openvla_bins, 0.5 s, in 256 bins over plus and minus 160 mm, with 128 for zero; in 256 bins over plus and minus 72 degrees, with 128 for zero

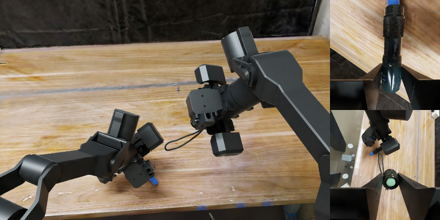R 74 25 724, -48 37 80, -17 -93 33, 23. L -82 109 895, 17 5 98, -80 59 11, 26. Camera 768, 0 -71 -71

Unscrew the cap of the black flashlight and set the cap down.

128 128 128 128 128 128 0 137 124 113 151 127 140 0
